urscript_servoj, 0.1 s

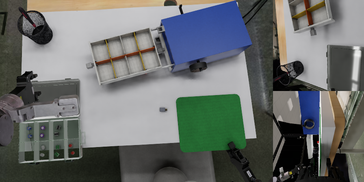R joints -43 27 -29 -74 103 -9 68, 140 -166 0, 90 43 0, 0 0 -100, 29. L joints 53 69 -39 -120 17 17 -52, 351 426 159, 50 0 -86, -86 -1 -50, 45. Camera 204 146 816, 17 -1 -98, -6 -100 0
servoj([-0.7498, 0.4688, -0.5052, -1.2833, 1.7955, -0.1613, 1.1801]) # right
rq_move(150) # right
servoj([0.9279, 1.2001, -0.6807, -2.0989, 0.3032, 0.2884, -0.9004]) # left
rq_move(90) # left

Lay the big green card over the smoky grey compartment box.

servoj([-0.7490, 0.4698, -0.5047, -1.2856, 1.7986, -0.1546, 1.1795]) # right
rq_move(255) # right
rq_move(93) # left
